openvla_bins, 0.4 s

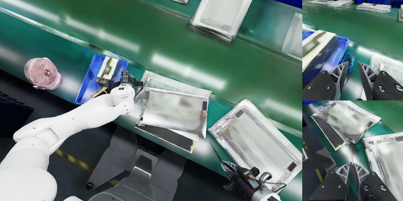R 317 280 571, -24 -22 94, 89 -44 12, 4. L -117 -124 725, -3 -51 86, 100 -4 1, 23. Camera 723, 0 -27 -96

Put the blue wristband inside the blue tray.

128 128 128 128 128 128 0 127 122 136 128 128 128 76
